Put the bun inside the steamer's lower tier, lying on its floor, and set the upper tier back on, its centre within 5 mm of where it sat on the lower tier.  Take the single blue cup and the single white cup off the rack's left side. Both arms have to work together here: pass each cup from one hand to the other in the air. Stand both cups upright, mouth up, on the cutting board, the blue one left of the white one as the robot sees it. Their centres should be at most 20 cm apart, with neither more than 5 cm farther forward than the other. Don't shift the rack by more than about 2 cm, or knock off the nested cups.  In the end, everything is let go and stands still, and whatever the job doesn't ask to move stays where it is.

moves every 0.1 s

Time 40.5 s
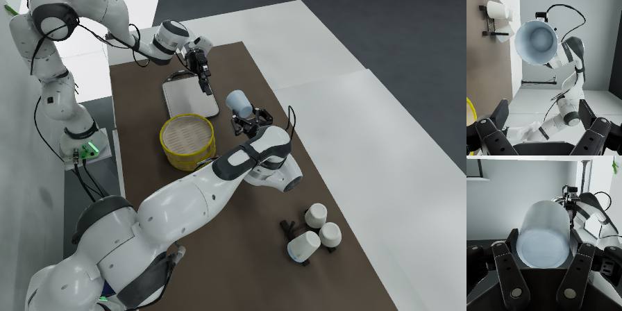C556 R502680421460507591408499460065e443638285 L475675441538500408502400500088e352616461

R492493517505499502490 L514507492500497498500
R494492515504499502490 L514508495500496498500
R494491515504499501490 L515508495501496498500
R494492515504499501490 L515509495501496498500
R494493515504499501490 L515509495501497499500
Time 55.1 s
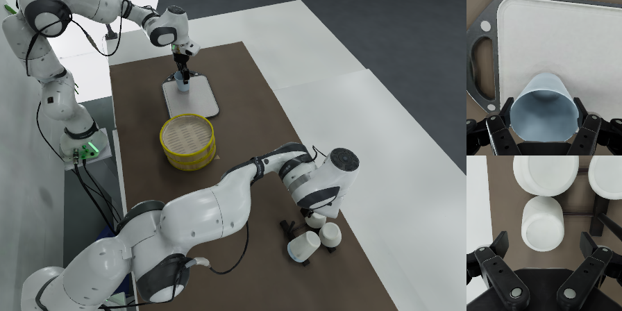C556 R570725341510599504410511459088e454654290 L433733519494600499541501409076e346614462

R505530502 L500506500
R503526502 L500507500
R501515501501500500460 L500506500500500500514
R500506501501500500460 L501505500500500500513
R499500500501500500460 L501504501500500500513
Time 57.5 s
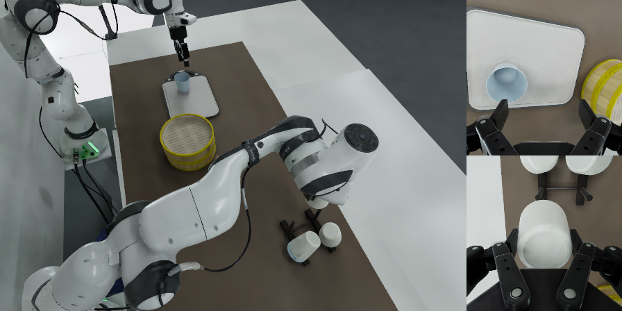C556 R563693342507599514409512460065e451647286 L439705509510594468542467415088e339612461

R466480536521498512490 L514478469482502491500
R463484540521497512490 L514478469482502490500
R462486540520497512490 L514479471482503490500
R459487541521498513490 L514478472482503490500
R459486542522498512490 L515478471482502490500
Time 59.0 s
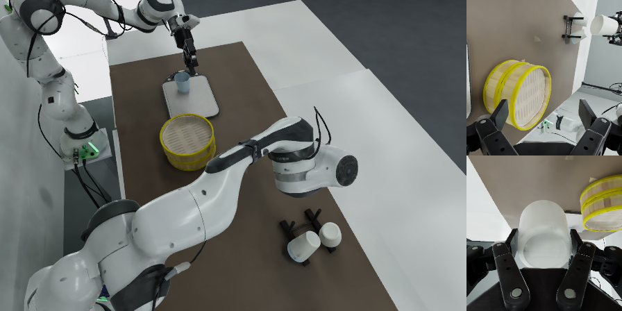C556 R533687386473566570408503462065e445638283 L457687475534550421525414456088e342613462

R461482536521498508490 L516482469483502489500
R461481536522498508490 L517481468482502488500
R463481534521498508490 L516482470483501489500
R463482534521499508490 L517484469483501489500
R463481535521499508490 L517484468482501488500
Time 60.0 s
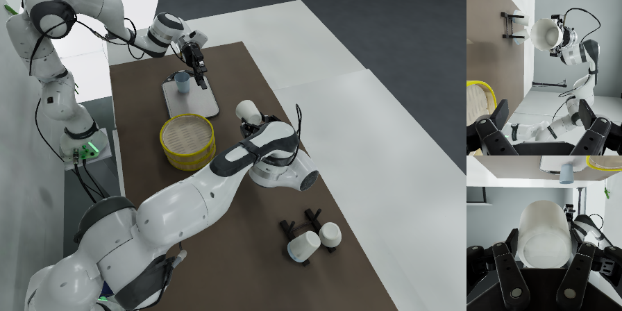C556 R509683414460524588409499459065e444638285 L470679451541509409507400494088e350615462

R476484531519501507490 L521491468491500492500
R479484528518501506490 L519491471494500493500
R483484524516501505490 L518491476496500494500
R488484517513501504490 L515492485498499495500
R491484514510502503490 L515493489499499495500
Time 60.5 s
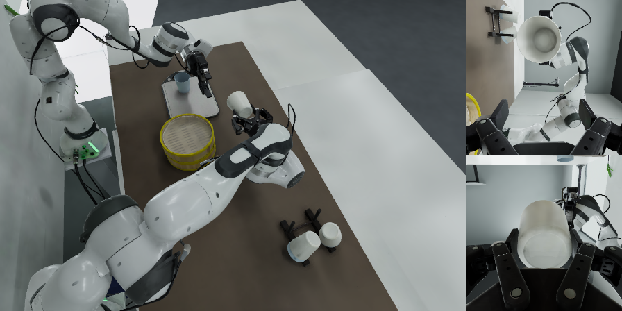C556 R502682423457510590410498457065e445641287 L475679441540502408505400499088e353616461

R492483513509502502490 L515493491499499495500
R492483513509502502490 L515493492499499495500
R492483513508502501490 L515493492499499495500
R492485513508502501490 L515494492499499495500
R493485513508503501490 L515494492499499495500
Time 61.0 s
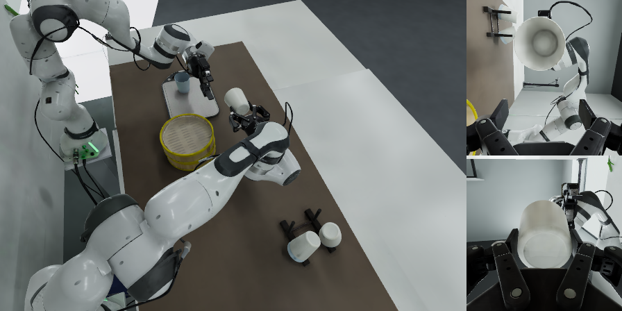C556 R500681426457507590410497457065e445641288 L477678438540502408504400499088e353616460

R493485513508503501490 L515494493498499496500
R494486510507502501490 L514494494498499496500
R496487507507502501490 L512495497499499496500
R498486505507502501490 L511494499499499496500
R499486505507502501490 L510494500499498496500
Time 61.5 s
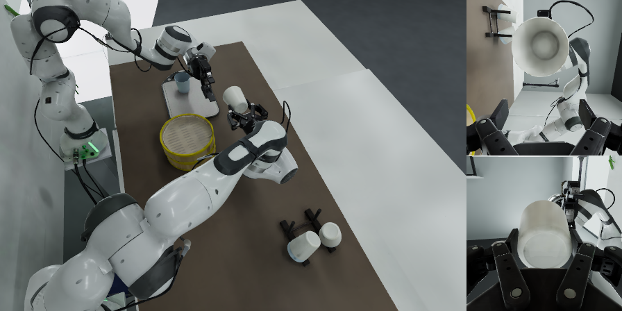C556 R499681428457506590410497457065e445641289 L478678436540502408504400499088e354616460

R499486505507502501490 L510493500499499496500
R499485505506502501490 L510493500499499496500
R499485505507502501490 L509493499498499496500
R499485505507502500490 L509493499498499496500
R499485505507502500490 L509494499498499496500
R499485505506502501490 L509494499498499496500
R499485505506502501490 L509494499499499496500
R499485505506502501490 L509493499499499496500
R499485505506502501490 L509493499499499496500
R499485505506502501490 L509493499499499496500
R499485505506502501490 L509493500499499496500
R499487503505502500490 L509493500499499496500
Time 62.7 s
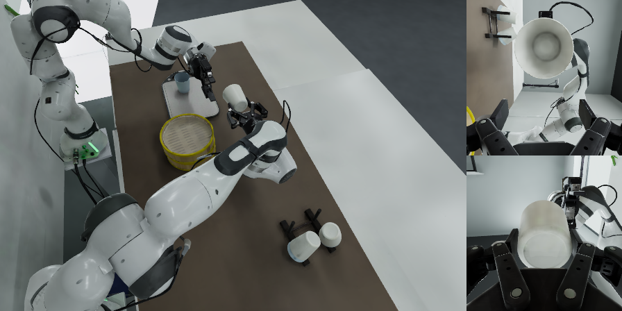C556 R498679429458503591409498458065e445642289 L478678436540502408504400499088e354616460

R499491501504502500490 L508495500499499496500
R500495499 L507496500499499496500
R500497497 L506497500499499496500
R500498497 L506497500499499497500
R499499497 L506497500499499497500
R499499497 L506497500499499497500
R499499497 L506497500499499497500
R499499497 L506497500499499497500
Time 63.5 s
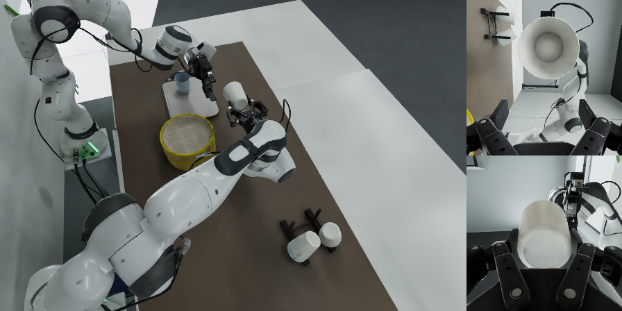C556 R499678430459501591409499459065e445641289 L479678436540501409503400500088e354617460

R499499497 L506497500499499497500
R499499497 L505497500
R499499497 L503498500
R498499498 L502499501
R498499499
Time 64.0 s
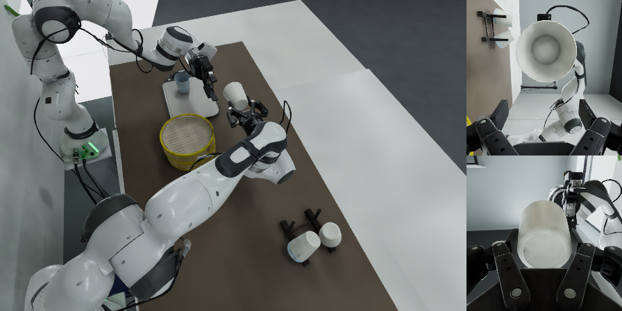C556 R499678429459499591409499459065e445641288 L480677436541500409501400500088e355617460

R498499499
R498499499
R498499499 L509499493
R499499499 L518499485
R499499499 L528500483
R499499499 L534501483
R499499499 L538502494
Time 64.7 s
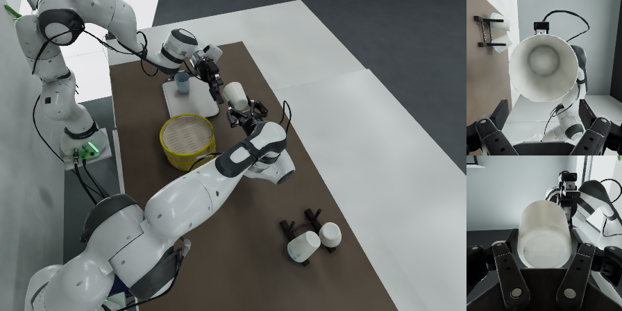C556 R499678429459499591409499459065e445641288 L486677432542500409499400500088e358618459

L540502503
L537501510
L534500512
L523499509499501503460
L514498507499501503460
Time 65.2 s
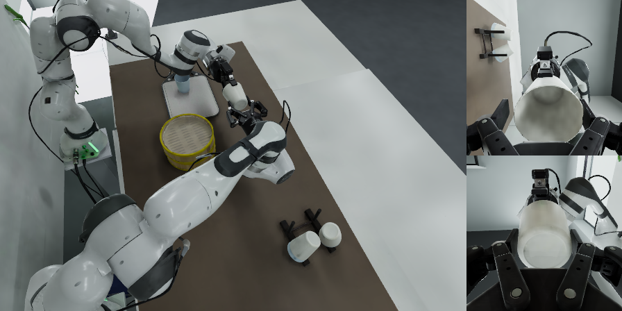C556 R499678429460500592408499460065e445641288 L499678433541500409498400499081e368624461

L506497505499501503460
R496497501 L501499504499501503460
R495497501 L500499504499501503460
R495497501 L500499504499501503460
R495497501 L500499504499501503490
R495497501 L500499504499501503490
R495497501 L500499504499501503490
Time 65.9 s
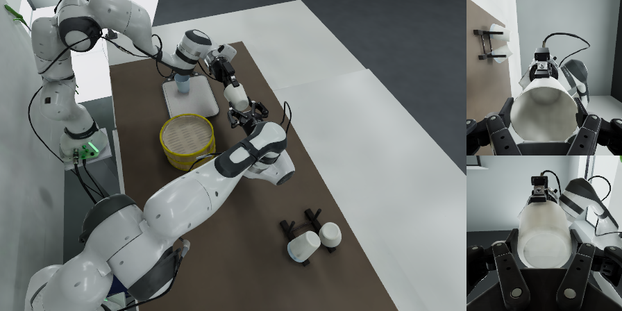C556 R499678429461500592408499461065e445641288 L500677433541499409498400500076e369625461

R495498501 L500500504499501503490
R495499501 L500501504499500503490
R496500501 L500502504
R496500500500498499523 L501502503
R496500500500498499523 L501502503
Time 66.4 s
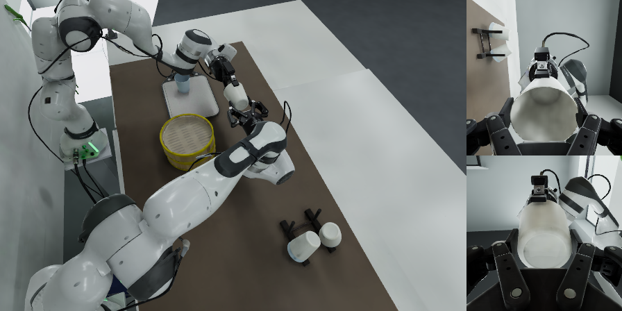C556 R499677429460500592408498460067e445641288 L500677433541499409499400501076e369625461

R496500500500498499523 L501502503
R497501500500498499519 L501502503
R503504500499500499506
R505506499 L498499498
R505506499 L498499498
R505506499 L498499498
R505506499 L498499498
R505506499 L498499498
R505506499 L498499498
R505506499 L498499498
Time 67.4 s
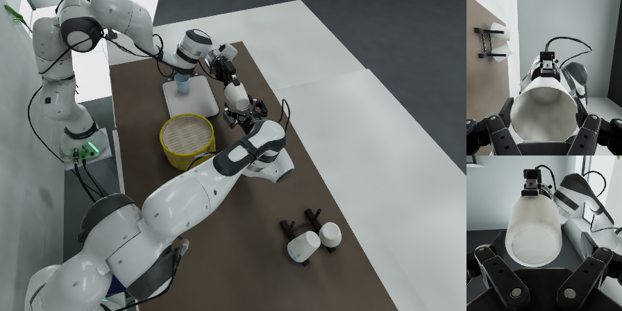C556 R497676429459499591409499459088e445640288 L500677435541499409501400502076e369625462

R510506486 L492500512
R514505475 L485500525
R512504474 L484501526
R512502467 L476502531507502502490
R511501462 L470504533512502505490
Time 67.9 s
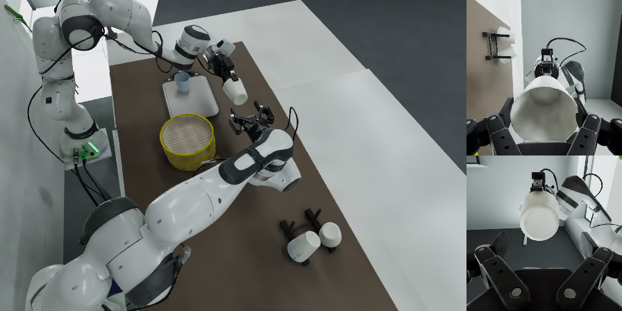C556 R503677423460499592408499460088e446640285 L499678442543501410501400499076e369625464

R507500466 L471501527513502505490
R508500462 L469500527515501507490
R509500459 L467503525517501508490
R506501465 L472504519515500507490
R506501465 L469507519517499508490
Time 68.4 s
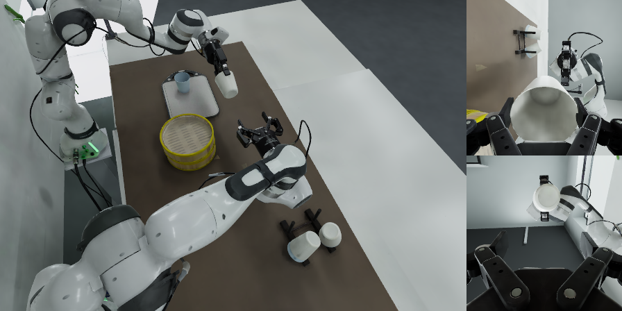C556 R510677409460499592408499460088e446638279 L490681454540525412509403477076e362621464

R506501466 L465511520519499510490
R501501476 L459515522522499511490
R498501485 L456514523523499511490
R494501493 L455514523524498511490
R492502497 L454515522524498511490
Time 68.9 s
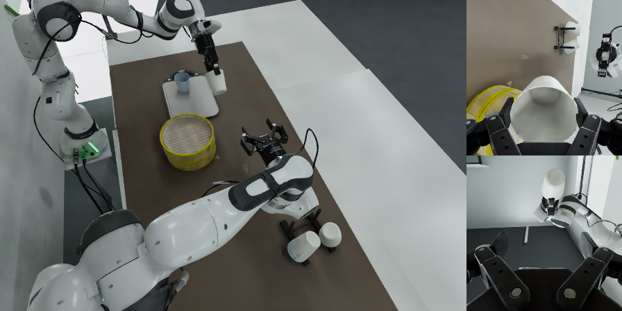C556 R512677402460499592408499460088e447637277 L480686464535552422520415452076e354617462

R493502498 L454516521523498511490
R493501498 L454517520523499511490
R493501498 L454518521523499511490
R494501498 L455518521523499510490
R494501498 L455518521524499510490
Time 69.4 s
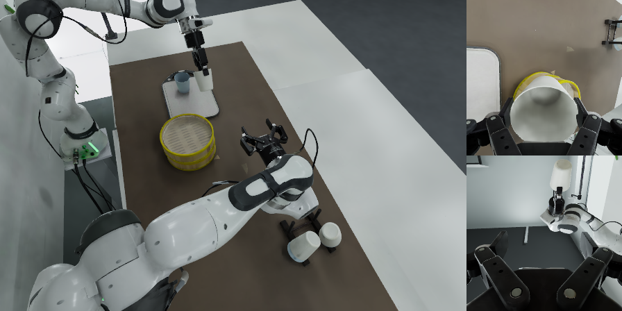C556 R512677402460499592408499460088e446637277 L465693476525581446532441426076e343613459

R494501498 L455519520524499510490
R494501498 L456523518524499510490
R494501498 L458526516524499510490
R494500498 L462532514524499510490
R496500498 L465537512523500510490
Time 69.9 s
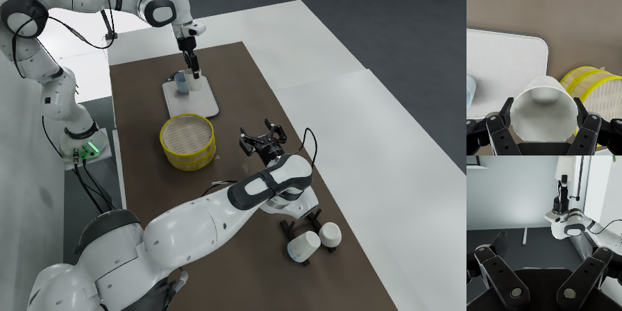C556 R511678402459500591409499459088e446637276 L453702486513596476540473412076e336611456

R497500499 L471542508523500510490
R499500499 L475546505523500510490
L481536501517500507490
L487536499510500504490
L490536501506500502490
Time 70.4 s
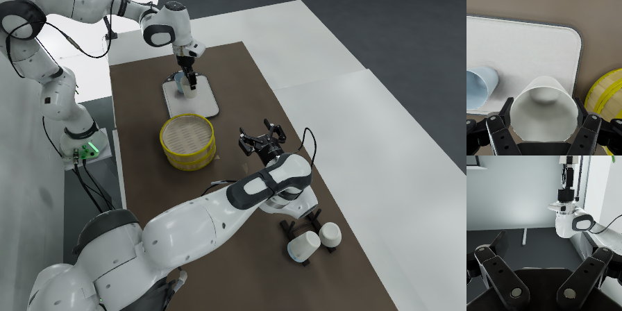C556 R511677402459500591409499459088e446636276 L447715487504600498541497409076e336611454

L491538503504500502490
L493537503503500502490
L494531502503500502490
L495526501503500502490
L495522501502500502490
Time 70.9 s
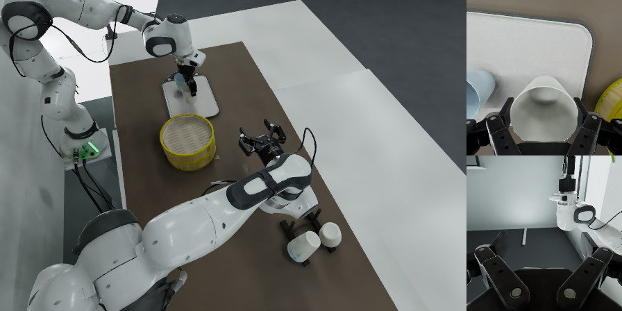C556 R511678402459500591409499459088e446636276 L446724488503600500541499409076e339611455

L495519500
L495517500
L495517500
L494517500
L494517500
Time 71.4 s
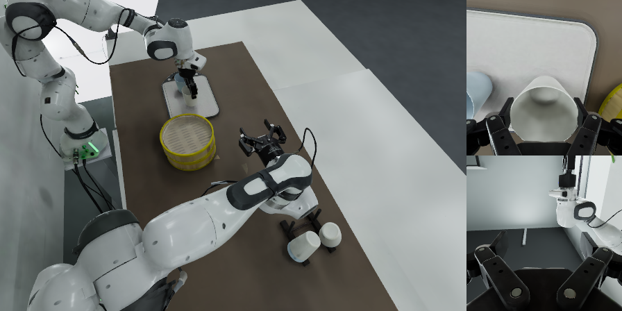C556 R511678402459500591409499459088e446636276 L447729488503600500541499409076e341612455

L494515500
L495512500
L495510499
L495508499
L495507499
L495507499
L495507499
L495507499
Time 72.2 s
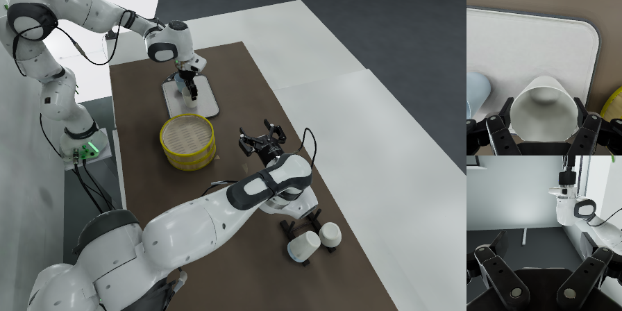C556 R511677402459500591409499459088e446636276 L446730488502600500541499409076e342612455

L495507500
L496505500
L498503500
hold
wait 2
L500503501
